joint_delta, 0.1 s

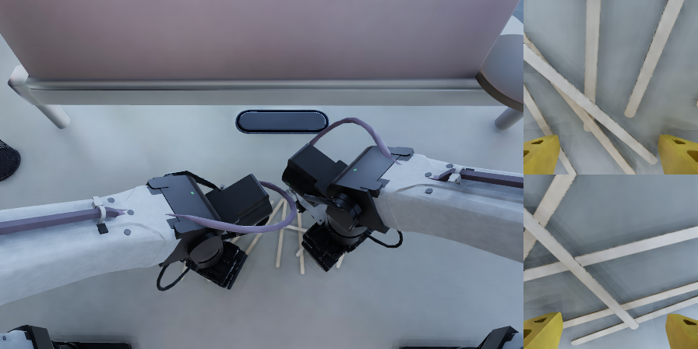R joints 45 99 56 -50 6 5, 202 -130 22, 4 -11 -99, 64 -76 11, 66. L joints -54 99 55 -48 -4 -27, 168 98 15, 4 7 -100, -45 -89 -8, 65. Camera 60 2 556, 45 1 -89, 1 -100 -1

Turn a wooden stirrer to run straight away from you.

R501499517495499502499 L508469461498496514499
